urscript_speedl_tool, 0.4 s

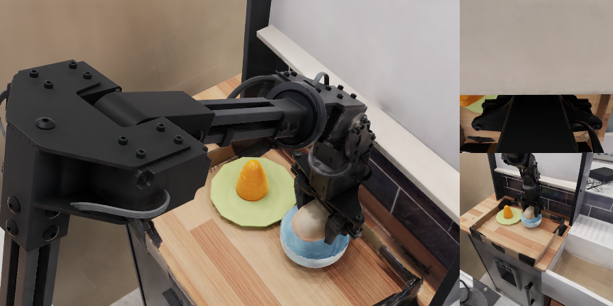R 93 557 375, 2 100 2, 55 1 -83, 36. Camera 604, 0 77 64, 100 0 0

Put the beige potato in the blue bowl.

speedl(in_tool([0.005, -0.001, 0.003, 0.00, 0.01, 0.01]), a=5)
rq_move(23)
